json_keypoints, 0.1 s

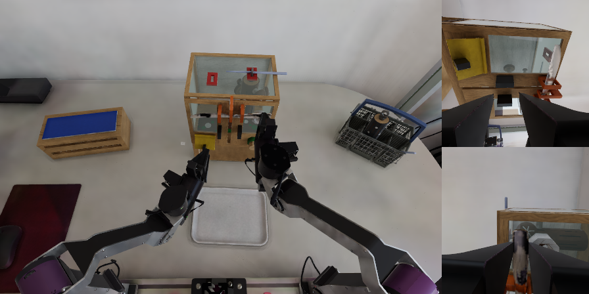R 418 -127 328, 100 -5 -1, -1 -1 -100, 19. L 352 34 238, 92 -39 0, 0 0 100, 35. Camera 5 1 848, 52 -1 -85, -1 -100 1
{"right": {"points": [298.2, -121.2, 329.7, 418.2, -127.1, 347.9, 417.8, -127.5, 309.0]}, "left": {"points": [241.1, 81.2, 237.5, 351.5, 34.4, 265.5, 351.6, 34.2, 210.1]}}

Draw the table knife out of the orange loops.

{"right": {"points": [294.4, -158.6, 332.2, 414.2, -165.9, 341.7, 414.1, -166.0, 321.5]}, "left": {"points": [241.2, 81.4, 237.6, 351.6, 34.5, 265.9, 351.7, 34.3, 210.0]}}
